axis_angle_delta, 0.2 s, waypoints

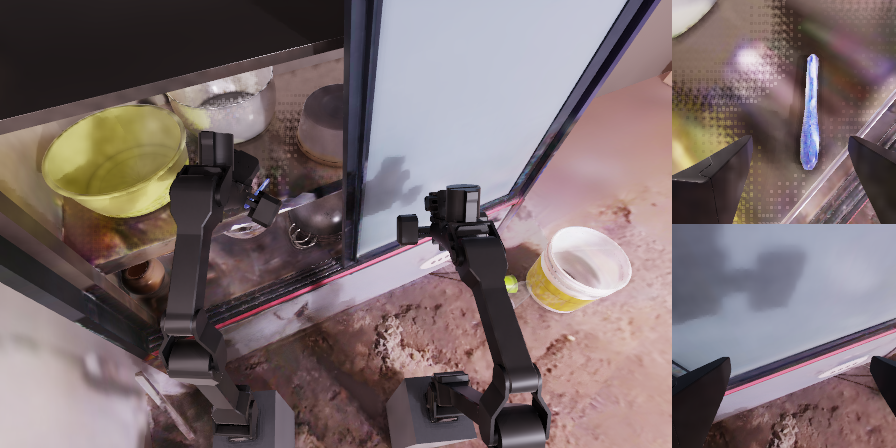R 349 -230 276, 76 1 -66, 0 -100 -1, 86. L 409 184 338, 63 -7 -77, -43 -86 -28, 61. Camera -98 18 932, 57 -4 -82, -8 -100 -1

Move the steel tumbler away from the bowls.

right position: 0.0 0.0 0.0
left position: -0.4 -0.8 0.0; rotation: -0.61 -0.73 0.30 4.8; gripper: 6.2
